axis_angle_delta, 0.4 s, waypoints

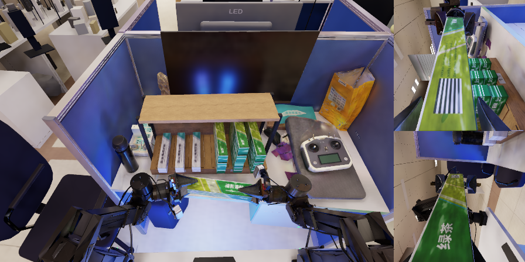R 212 -99 185, 9 100 -1, 6 -1 -100, 34. L 245 61 188, 18 -98 1, 5 -1 -100, 62. Camera -84 36 849, 66 1 -75, -1 -100 -3

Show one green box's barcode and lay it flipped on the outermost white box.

right position: 0.0 0.0 0.0; rotation: -0.45 0.85 -0.28 0.1; gripper: 2.2
left position: 0.1 -1.3 0.1; rotation: -0.11 -0.28 0.95 0.5; gripper: 4.4
